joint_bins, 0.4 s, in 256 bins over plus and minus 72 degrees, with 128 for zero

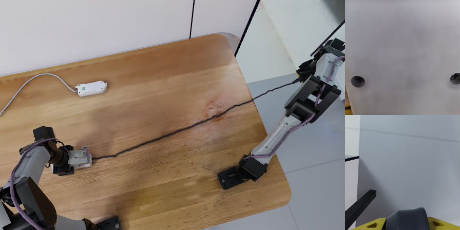R joints -58 136 119 -57 1 32, 275 -758 71, 13 -24 -96, -99 -2 -13, 24. L joints 5 104 60 -46 0 105, 299 337 22, -1 0 -100, -98 18 1, 53. Camera 8 -5 942, 34 -13 -93, -36 -93 0

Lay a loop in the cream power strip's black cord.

132 130 133 126 129 117 0 128 128 128 128 128 128 216
